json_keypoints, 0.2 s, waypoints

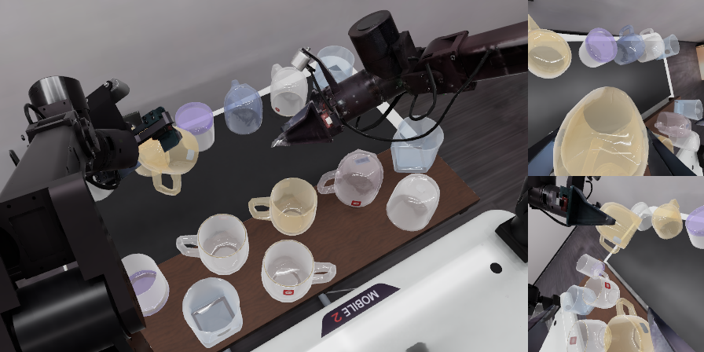R 288 -17 233, 22 86 -45, 60 -49 -63, 87. L 393 157 192, 32 -63 -71, -27 -78 57, 77. Camera -78 235 785, 48 -28 -83, -50 -87 0
{"right": {"points": [261.3, -120.7, 287.1, 255.6, 9.1, 266.7, 320.2, -43.2, 198.7]}, "left": {"points": [354.6, 232.7, 277.4, 380.1, 119.6, 219.9, 406.2, 195.2, 164.8]}}

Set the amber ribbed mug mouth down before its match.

{"right": {"points": [235.7, -116.4, 280.0, 229.9, 7.6, 236.5, 299.8, -54.7, 183.2]}, "left": {"points": [369.7, 222.8, 274.5, 392.3, 136.1, 190.0, 411.1, 183.0, 165.5]}}
